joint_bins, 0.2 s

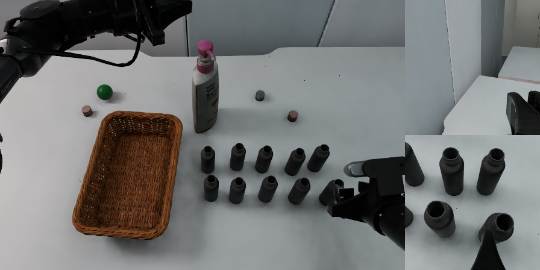R joints 5 66 -12 2 -4 -6, 258 -274 115, 70 8 -71, 11 -99 0, 44. L joints -10 116 -100 82 -58 -75, 484 39 361, 42 -90 -11, -91 -42 -1, 9. Camera 3 2 696, 55 1 -84, 0 -100 -1

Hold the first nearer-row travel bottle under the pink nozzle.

130 163 128 128 93 129 113 128 128 128 128 128 128 22
